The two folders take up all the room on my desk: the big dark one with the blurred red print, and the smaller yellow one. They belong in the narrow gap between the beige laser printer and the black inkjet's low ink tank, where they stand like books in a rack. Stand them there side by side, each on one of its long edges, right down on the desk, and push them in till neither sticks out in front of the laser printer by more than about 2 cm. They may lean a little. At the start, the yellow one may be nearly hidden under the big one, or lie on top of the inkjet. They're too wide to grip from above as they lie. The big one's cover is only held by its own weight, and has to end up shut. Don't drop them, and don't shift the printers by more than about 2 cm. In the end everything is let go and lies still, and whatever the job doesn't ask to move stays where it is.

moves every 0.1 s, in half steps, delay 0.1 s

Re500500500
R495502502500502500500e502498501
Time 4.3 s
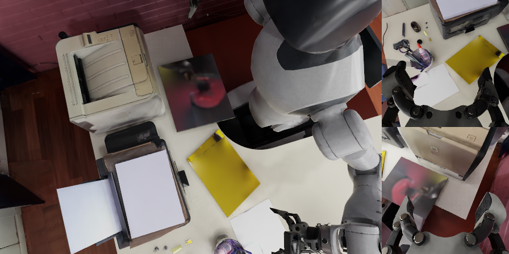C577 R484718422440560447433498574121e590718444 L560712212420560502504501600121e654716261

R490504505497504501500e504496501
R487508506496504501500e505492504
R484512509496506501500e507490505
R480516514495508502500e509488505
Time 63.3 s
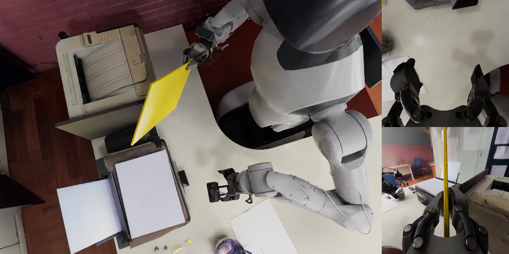C577 R491710353447476419416505553008e586711452 L530755247461592492481501598097e629710229

R481486476498500493492
R481486476498498495492
R480488478499500496492
R477492481501506496492
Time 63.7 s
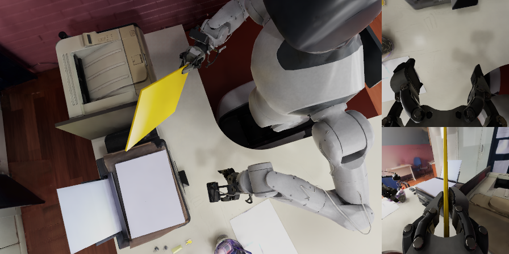C577 R488709349446478419416509554008e582714451 L530755247461592492481501598097e629710229

R478492479502506494492
R478490479500506494492
R478488479499506496492
R480488480499506496492
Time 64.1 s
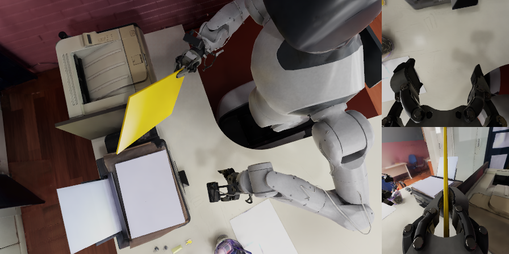C577 R483710345441483421419512558008e578718449 L530755247461592492481501598097e629710229

R481488482501504496492
R481488482501506496492
R478488479502508494492
R478486477501508492492
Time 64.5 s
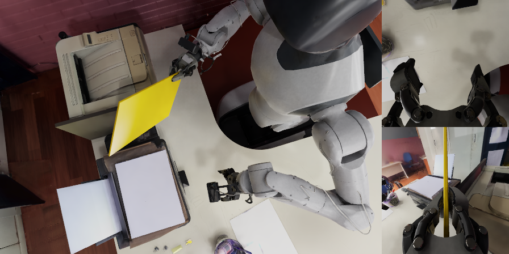C577 R479710342436488424423514562008e574723447 L530755247461592492481501598097e629710229

R480484480500508494492
R480484480500508494492
R478486479502508494492
R481486476504508495492
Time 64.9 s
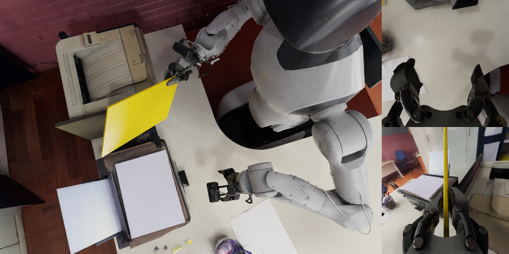C577 R474710338431495428428518567008e569728442 L530755247461592492481501598097e629710229

R484488475505508493492
R486490474505508493492
R484490473506508494492
R487490476506506496492
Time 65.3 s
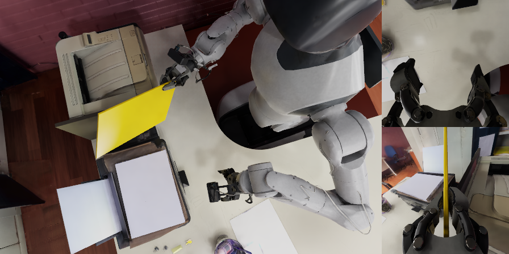C577 R471711333427504432434518573008e562732436 L530755247461592492481501598097e629710229

R487488476508508496492
R485494476513510494492
R489492472513510494492
R490490475510508495492
